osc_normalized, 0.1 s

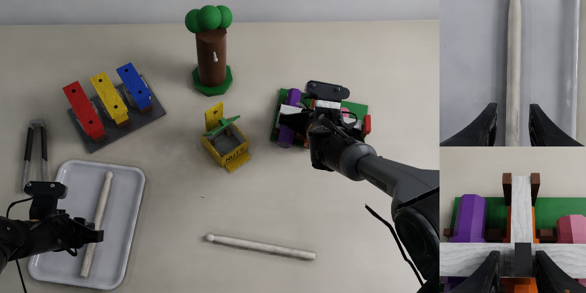R 422 -212 75, 65 -14 -74, -22 -97 -1, 28. L 183 273 64, 32 -24 -92, -14 -97 21, 25. Camera -2 1 856, 41 0 -91, 0 -100 0

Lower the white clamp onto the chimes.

[-0.058, 0.000, 0.059, -0.003, 0.014, -0.003, 0.42, 0.000, 0.000, 0.000, 0.000, 0.000, 0.000, 0.46]
